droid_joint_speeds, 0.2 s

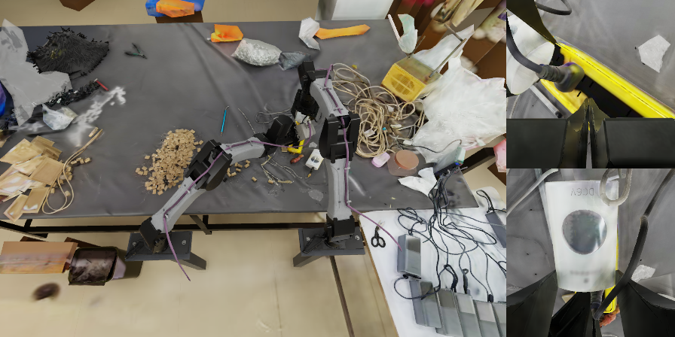R joints 7 140 131 -65 8 29, 506 -251 83, 29 -10 -95, -39 -92 -2, 55. L joints -50 153 119 9 5 32, 450 -229 39, 51 -76 -41, -84 -31 -45, 0. Camera -157 -26 897, 46 -1 -89, -3 -100 -1

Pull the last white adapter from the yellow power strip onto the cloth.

[0.02, 0.06, 0.01, -0.05, 0.00, 0.03, 0.84, 0.00, 0.00, 0.00, 0.00, 0.00, 0.00, 1.00]
